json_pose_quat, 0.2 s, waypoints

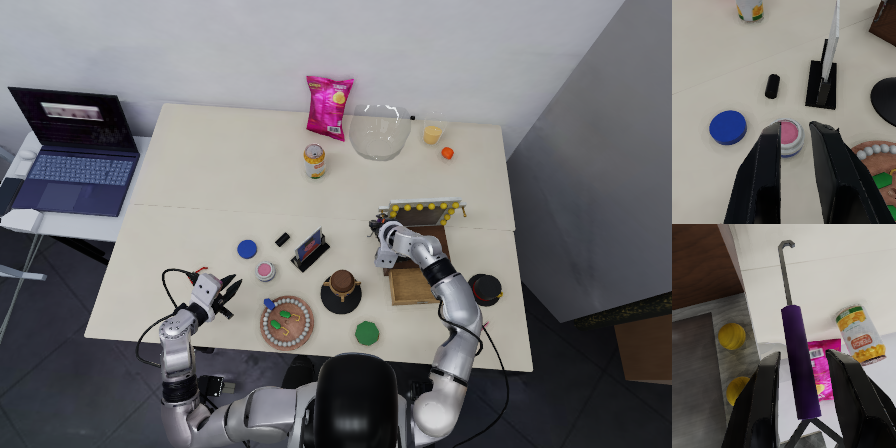R 441 -52 141, 57 26 -78, -9 96 25, 26. L 257 284 173, 77 -47 -42, -52 -85 0, 16. Camera 56 42 1001, 40 2 -92, 7 -100 1
{"right": {"position": [0.441, -0.052, 0.141], "rotation": [0.305, -0.003, 0.943, 0.135], "gripper": 0.026}, "left": {"position": [0.257, 0.284, 0.173], "rotation": [0.147, 0.811, -0.228, 0.518], "gripper": 0.016}}

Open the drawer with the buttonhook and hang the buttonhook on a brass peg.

{"right": {"position": [0.415, -0.062, 0.164], "rotation": [0.300, 0.015, 0.944, 0.137], "gripper": 0.031}, "left": {"position": [0.257, 0.283, 0.173], "rotation": [0.148, 0.811, -0.227, 0.518], "gripper": 0.017}}
